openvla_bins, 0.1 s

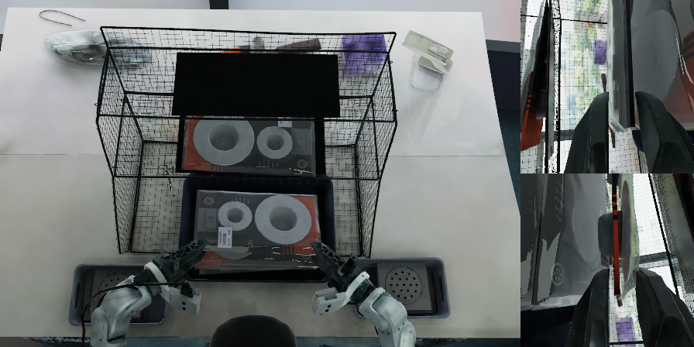R 106 146 1048, -70 -61 37, 11 -61 -79, 19. L -109 138 1026, 75 -48 46, -10 61 79, 19. Camera 1147, 1 -39 -92

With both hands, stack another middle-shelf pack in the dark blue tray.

129 128 128 118 129 129 125 128 128 128 119 123 131 123
